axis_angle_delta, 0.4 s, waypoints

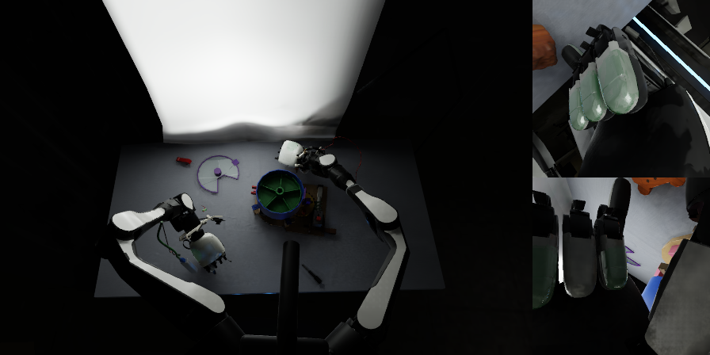R 587 -40 23, -17 10 -98, -48 -87 -1, 55, tips 43 109 67, 48 33 77, 19 76 -1, 32 72 -13, 47 73 -29. L 200 259 36, -21 21 -95, -72 -70 0, 46, tips 12 -107 68, 18 -38 75, 9 -76 -4, 27 -74 -14, 44 -77 -30. Camera -31 42 1209, 42 2 -91, 5 -100 0

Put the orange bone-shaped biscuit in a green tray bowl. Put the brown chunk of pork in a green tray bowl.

right position: -0.2 0.3 -0.8; rotation: -0.27 0.95 -0.15 0.7; gripper: 5.2; thumb: 0.0 -0.1 0.0; index: 0.0 0.1 0.0
left position: -0.2 0.1 -1.3; rotation: 0.15 0.61 0.78 0.4; gripper: 5.1; thumb: 0.0 0.0 0.0; index: 0.0 -0.1 0.0; little: 0.0 0.0 0.0
